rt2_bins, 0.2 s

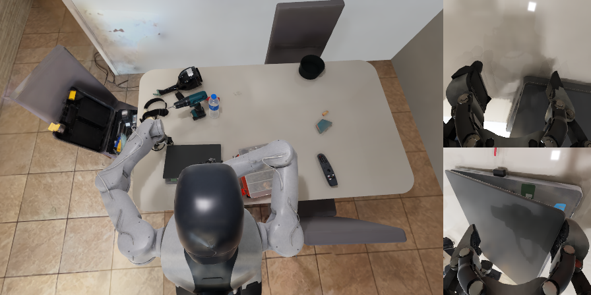R 332 -3 68, 37 -2 -93, -93 -1 -37, 100. L 503 281 19, 0 0 -100, 19 -98 0, 79. Camera 55 -39 1241, 32 -1 -95, -5 -100 -1

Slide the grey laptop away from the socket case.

0 121 128 126 127 131 128 46 132 129 131 128 124 128 90
